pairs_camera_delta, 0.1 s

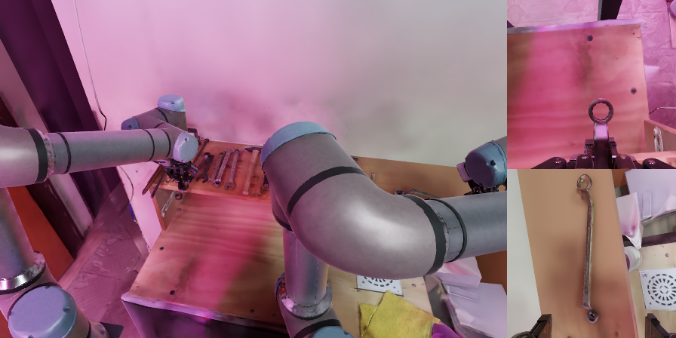R 571 31 804, 8 32 94, -33 90 -28, 88. L -246 57 1062, -2 82 58, -96 -17 22, 15. Camera 1029, 0 -77 -63

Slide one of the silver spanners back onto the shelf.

R: position x=+0 y=+0 z=+0 | L: position x=+5 y=-14 z=+18 rotation rx=-0.3 ry=-0.5 rz=-0.4 grip=-15
